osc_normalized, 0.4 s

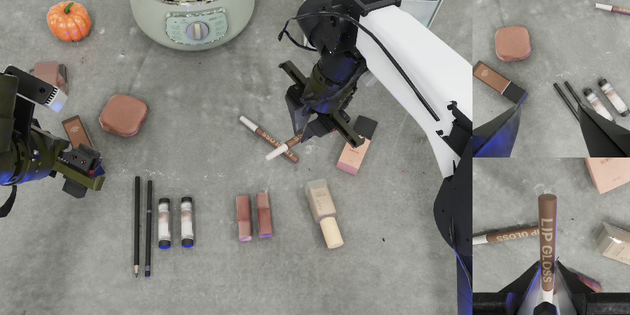R 397 -116 86, -9 21 -97, -83 -55 -4, 12. L 315 192 178, 49 -26 -83, -49 -87 -1, 50. Camera 21 -10 703, 48 0 -88, -1 -100 0

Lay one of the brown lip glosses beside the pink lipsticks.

[-0.166, 0.202, 0.005, -0.002, 0.032, 0.459, 1.00, 0.000, 0.000, 0.000, 0.000, 0.000, 0.000, -0.15]
